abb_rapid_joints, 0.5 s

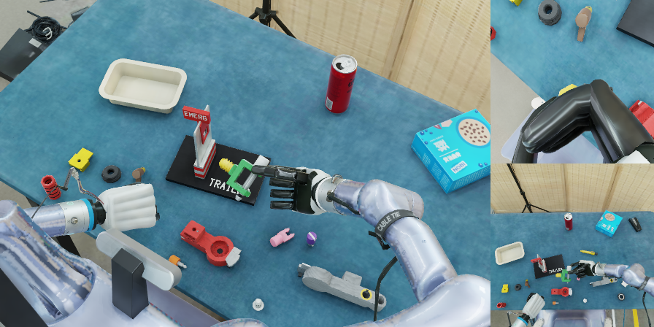R joints 50 -78 51 -82 -64 -37 -283, 374 5 226, -4 97 25, 51 23 -83, 31, tips -24 93 115, -43 116 139, -31 76 72, -48 78 65, -63 79 55. L joints 4 -86 -9 -122 -104 -42 -63, 234 204 73, 13 26 -96, 67 -73 -11, 32, tips 10 93 116, 31 118 140, 28 79 84, 44 75 72, 59 76 62. Camera -125 -304 1135, 46 31 -83, 55 -83 0
T_ROB_R: MoveAbsJ [49.5,-77.8,50.6,-82.4,-63.7,-36.9,-283.3], vmax, fine, tool0;
T_ROB_R: g_MoveTo 30.7;
T_ROB_R: Set_thumb [-23.5,93.0,114.8];
T_ROB_R: Set_index [-42.6,116.0,138.5];
T_ROB_R: Set_middle [-30.6,76.4,72.3];
T_ROB_R: Set_ring [-47.6,78.0,65.1];
T_ROB_R: Set_little [-62.7,79.3,54.7];
T_ROB_L: MoveAbsJ [3.5,-86.0,-9.5,-121.5,-103.9,-42.0,-62.8], vmax, fine, tool0;
T_ROB_L: g_MoveTo 31.7;
T_ROB_L: Set_thumb [10.1,93.3,115.8];
T_ROB_L: Set_index [30.7,118.4,139.7];
T_ROB_L: Set_middle [28.5,79.1,83.7];
T_ROB_L: Set_ring [43.7,74.6,72.3];
T_ROB_L: Set_little [58.8,76.0,61.9];

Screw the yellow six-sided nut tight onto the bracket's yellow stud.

T_ROB_R: MoveAbsJ [48.8,-91.3,46.5,-77.0,-83.3,-9.0,-295.6], vmax, fine, tool0;
T_ROB_R: g_MoveTo 0.0;
T_ROB_R: Set_thumb [-23.9,92.4,115.6];
T_ROB_R: Set_index [-42.7,116.8,138.8];
T_ROB_L: MoveAbsJ [-4.8,-76.9,-6.6,-122.8,-105.2,-40.6,-39.7], vmax, fine, tool0;
T_ROB_L: g_MoveTo 0.0;
T_ROB_L: Set_thumb [10.1,93.3,115.9];
T_ROB_L: Set_index [30.7,118.7,139.8];
